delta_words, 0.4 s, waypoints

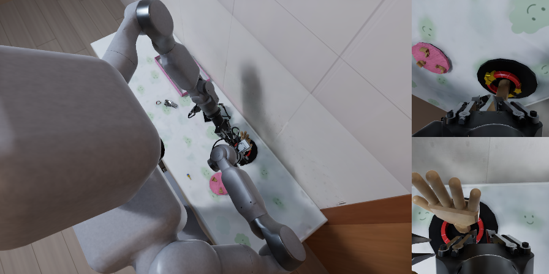R 192 1052 331, 43 86 29, 55 1 -84, 16. L 124 1008 381, 51 68 -53, 45 31 84, 24. Camera 1105, 0 93 38, 100 0 0

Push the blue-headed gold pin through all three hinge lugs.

R left 1 up 2 near 1 tipaway 0 close 1 L left 31 down 19 away 5 tipnear 9 ccw 18 tipleft 12 close 1
